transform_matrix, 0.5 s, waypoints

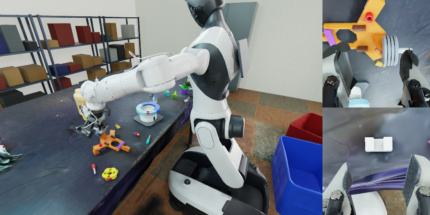R 217 -318 54, 69 -15 -71, -21 -98 0, 64. L 378 569 174, 29 -4 -96, 93 24 27, 56. Camera -279 985 684, 46 -75 -47, -85 -53 0
right matrix: 0.691 -0.212 0.691 0.217 -0.152 -0.977 -0.148 -0.318 0.707 -0.003 -0.708 0.054; gripper: 0.064
left matrix: -0.217 0.934 0.285 0.378 0.970 0.239 -0.044 0.569 -0.110 0.267 -0.957 0.174; gripper: 0.056

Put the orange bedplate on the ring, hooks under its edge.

right matrix: 0.691 -0.216 0.690 0.220 -0.155 -0.976 -0.150 -0.319 0.706 -0.003 -0.708 0.050
left matrix: -0.171 0.940 0.297 0.430 0.958 0.229 -0.174 0.507 -0.231 0.255 -0.939 0.153; gripper: 0.057
